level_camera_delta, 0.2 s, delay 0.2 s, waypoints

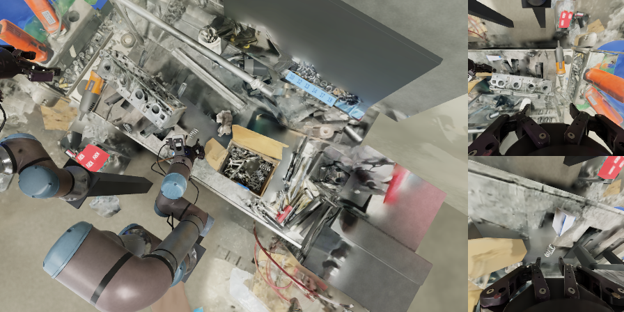R -181 1096 199, 6 75 65, -94 -19 30, 43. L -554 749 366, 28 86 42, -84 1 55, 88. Camera 1170, 0 99 12, 100 0 0

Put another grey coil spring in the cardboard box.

R494502498500498498499
